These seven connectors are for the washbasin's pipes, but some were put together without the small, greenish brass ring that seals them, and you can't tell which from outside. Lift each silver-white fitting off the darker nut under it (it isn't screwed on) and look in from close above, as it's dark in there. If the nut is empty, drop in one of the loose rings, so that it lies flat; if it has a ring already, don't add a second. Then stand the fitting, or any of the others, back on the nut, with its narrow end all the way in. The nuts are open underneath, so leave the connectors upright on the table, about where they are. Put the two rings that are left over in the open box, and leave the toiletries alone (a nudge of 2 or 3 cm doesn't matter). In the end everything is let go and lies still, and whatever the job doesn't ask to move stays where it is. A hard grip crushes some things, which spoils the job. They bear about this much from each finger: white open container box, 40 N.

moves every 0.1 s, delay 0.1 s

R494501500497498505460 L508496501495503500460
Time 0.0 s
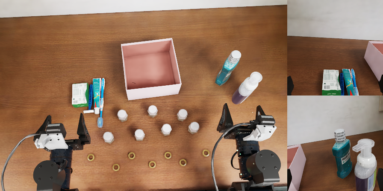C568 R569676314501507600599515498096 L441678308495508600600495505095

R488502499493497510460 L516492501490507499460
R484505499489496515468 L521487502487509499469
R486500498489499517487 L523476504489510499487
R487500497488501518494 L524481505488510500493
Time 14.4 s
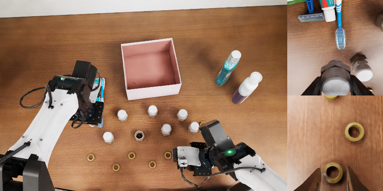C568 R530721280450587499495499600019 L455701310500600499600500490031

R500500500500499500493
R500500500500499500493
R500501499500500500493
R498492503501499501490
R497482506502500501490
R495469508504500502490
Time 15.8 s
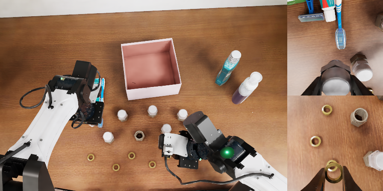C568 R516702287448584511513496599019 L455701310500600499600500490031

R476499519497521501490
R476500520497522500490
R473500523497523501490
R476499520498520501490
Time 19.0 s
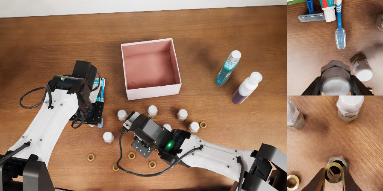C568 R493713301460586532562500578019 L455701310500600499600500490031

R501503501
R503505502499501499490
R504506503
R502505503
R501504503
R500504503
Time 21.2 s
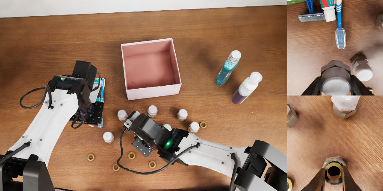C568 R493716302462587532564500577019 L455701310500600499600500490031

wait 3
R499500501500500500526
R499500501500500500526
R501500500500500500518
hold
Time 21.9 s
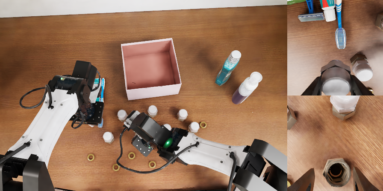C568 R493717303462587531564500577044 L455701310500600499600500490031

R499497499
R499497499
R499492499501500502500
R499487499502500503500
R504474495502500503500
R510464491502499503500
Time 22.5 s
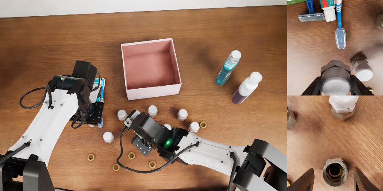C568 R494715303462587531564500577044 L455701310500600499600500490031

R506470494503499504500
R501481498503499504500
R501496497
R501499497
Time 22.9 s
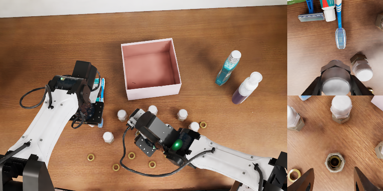C568 R495707302459585534564501577044 L455701310500600499600500490031

R501499497
R501499497
R501499497
R501500497
R501500498
hold
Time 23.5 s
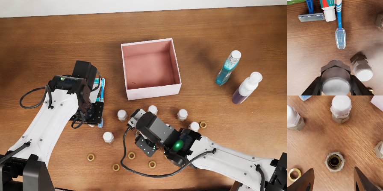C568 R496707302459585534564501577044 L455701310500600499600500490031

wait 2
R500492503500502501500 L509500500501503500490
R500484507501504502500 L517500500502506500490
R511487509501507501500 L528500499503511500490
R521492512501510501500 L538499498504514499490
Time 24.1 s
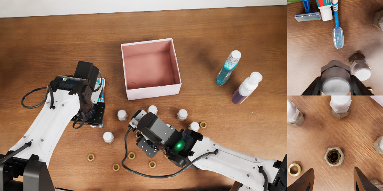C568 R498706300460586533565501576044 L458702309500600499599500485031

R532494517501514500500 L543499498505515499490
R540500517500516499500 L545499496505515498490
R536501515499515499500 L540499496504513498490
R536500515500515499500 L540500493504513498490
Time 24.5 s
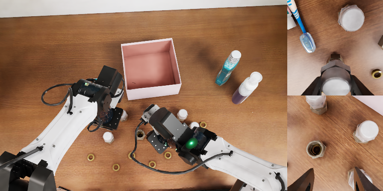C568 R509705305465586538574501567044 L472702307501600502594500467031

R538499516500515499500 L542501492504513498490
R538499515500515499500 L541502491504513498490
R534499514500513499500 L535506491502510499490
R528500512500511499500 L529510492500508500490
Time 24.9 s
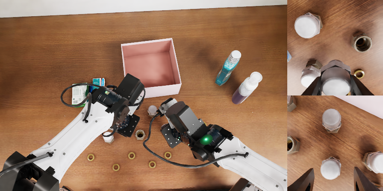C568 R520704309471586542583501556044 L484701304504600506588499453031

R524501510500509499500 L524512493499507500490
R520501508500508499500 L521514494499506501490
R516501506499506499500 L517512495499504501490
R513501505499505499500 L513514496498502502490
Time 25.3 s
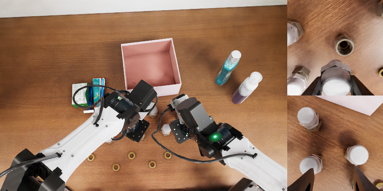C568 R527704312475586544588501548044 L490703301505600505584499446031

R511501505500504499500 L508515499498501502490
R510500505500504500500 L507516500498500502490
R510501504500503500500 L506515500498500502490
R510501504500503499500 L506516499497500503490
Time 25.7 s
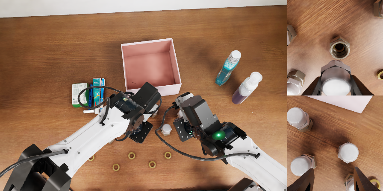C568 R530704313477586545590501544044 L491706301503600504584499446031

R509502503499503499500 L506516499497500503490
R507501502 L506513500
R504501502 L506508501
R502500502 L506506501
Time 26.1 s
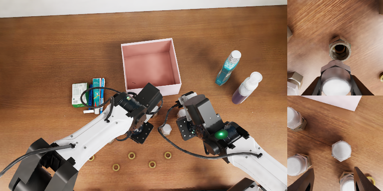C568 R532704313478587545591501542044 L491708301501600501584499446031

R502500502 L506506501
R502500502 L506506501
R502500502 L506506501
R501500502 L505504501
L503502501
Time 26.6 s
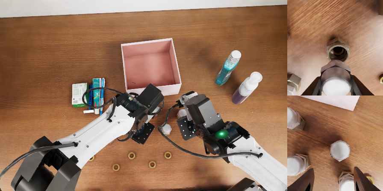C568 R532704313479587545591501542044 L492710300501600500584500446031

L503500502
L502499503
L501499502
L501498502
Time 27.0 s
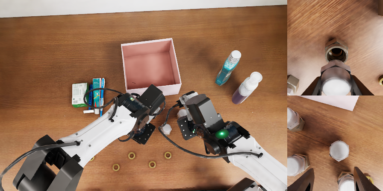C568 R532704313479587545591500542044 L492710300501600500584500446031

L501498502
L501498502
L501498502
L501498502
L501498502
L501499501
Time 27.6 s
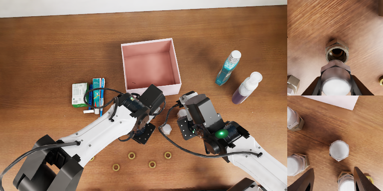C568 R532704313479587545591500542044 L492710301501600501584500446031

R499498501
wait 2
L502501502501500499490
L504501504502500498490
L503502503
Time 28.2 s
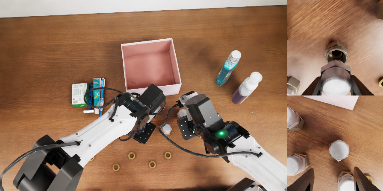C568 R532704313479587545591500542044 L493710302502600503584500446031

hold
L499502499
L499502498
L499502498
L499502498
L499502498
L499502498
L499502498
L499502498
L499502498
L499502498
L499502498
L498503498498500501490
L498505497498500502490
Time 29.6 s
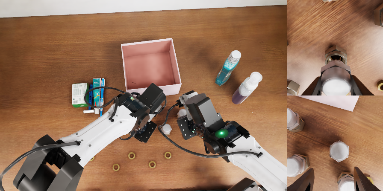C568 R532704314479587545591500542044 L493710302503600503584499446031

L498506497497495502490
L499506498498489501490
L499505499498483501490
L500504500499480500490
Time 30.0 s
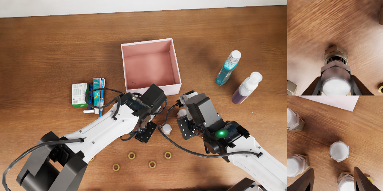C568 R532704314479587545591500542044 L493712302501600501588500453031

L500505500499479500490
L500506500498479500490
L500507499498478501490
L500507499498478501490
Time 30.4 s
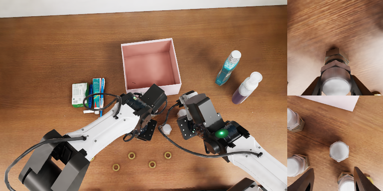C568 R532704314479587545591500542044 L493714302501600501596500471031

L500504500499484500490
L500502500499490500490
L500501499499495500490
L500501499499497500490
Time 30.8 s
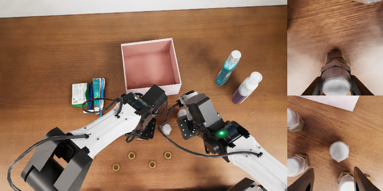C568 R532704314479587545591500542044 L493715303500600501599500483031

hold
hold
L500501499499499500514
L500501499499499500513
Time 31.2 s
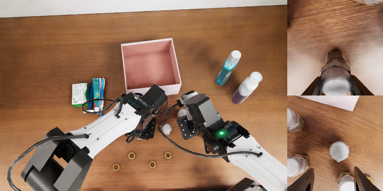C568 R532704314479587545591500542044 L493715303500600500599500484033

L500501499499500500510
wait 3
L500495500501500499500
L500492501502500498500
L501486501503500497500
L501480501504500496500
L503472505506507496500
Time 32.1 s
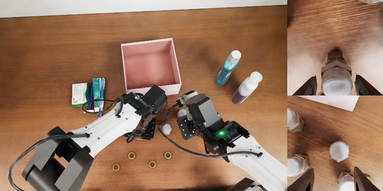C568 R532704314479587545591500542044 L493714302500600501599500485043

L504468508506515496500
L502470516506520497500
L499472522507523497500
L494478522506525498500
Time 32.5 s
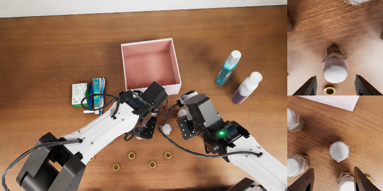C568 R532704314479587545591500542044 L494708304502600503596499470043

L490483521505526499500
L489486520505527499500
L489488519505528500500
L488489518504528500500
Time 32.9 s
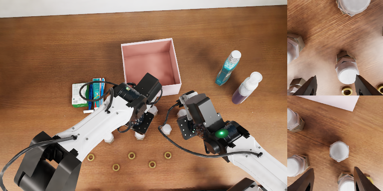C568 R532704314479587545591500542044 L490707309502600504586500449043

L489490519504528501500
L488491519504527501500
L488493519504527501500
L487495518503527502500
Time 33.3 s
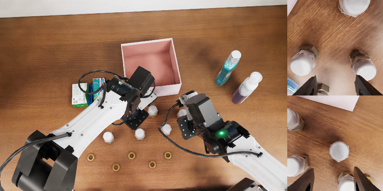C568 R532704314479587545591500542044 L487705313503600505571502429043

L487495518503528502500
L487495518503528502500
L487495518503528502500
L487495519503527502500
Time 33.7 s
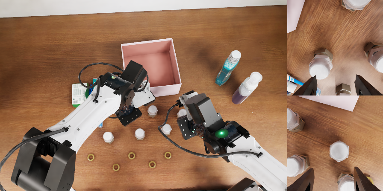C568 R532704314479587545591500542044 L483705317503600506550504414043

L487495518503527502500
L491495514503520501500
L493499508502515501500
L494502505501510501500
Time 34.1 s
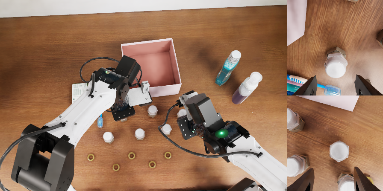C568 R532704314479587545591500542044 L480705320503600506531505405043

L493505503499507501500
L493508501499505501500
L493509500499504501500
L493509499499504501500
